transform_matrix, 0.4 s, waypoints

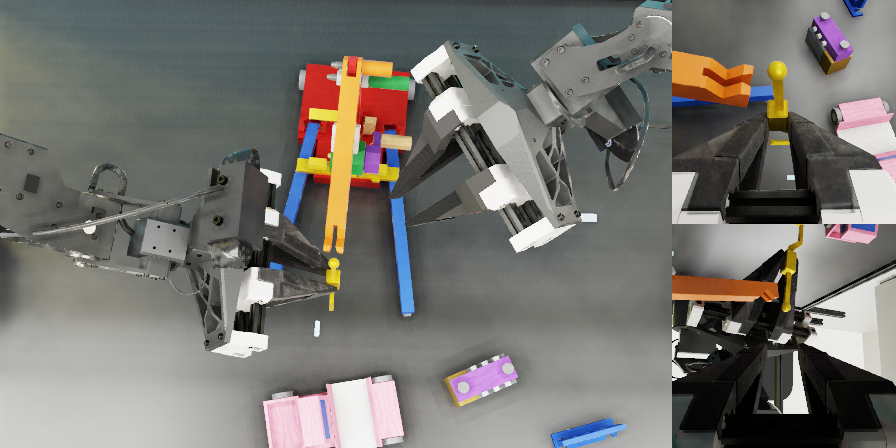R 28 -57 223, -36 65 -67, -88 -48 0, 20. L -13 12 123, -7 -86 -51, -99 2 11, 11. Camera -149 -10 780, 27 2 -96, 3 -100 -1
right matrix: 0.317 -0.880 -0.355 0.028 -0.591 -0.476 0.652 -0.057 -0.742 0.003 -0.670 0.223; gripper: 0.020
left matrix: 0.084 -0.994 -0.068 -0.013 -0.515 0.015 -0.857 0.012 0.853 0.107 -0.510 0.123; gripper: 0.011

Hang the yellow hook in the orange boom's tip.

right matrix: 0.318 -0.880 -0.354 0.028 -0.591 -0.476 0.652 -0.057 -0.741 0.002 -0.671 0.223; gripper: 0.021
left matrix: -0.015 -0.997 -0.071 -0.008 -0.494 0.069 -0.867 0.011 0.869 0.022 -0.494 0.123; gripper: 0.000
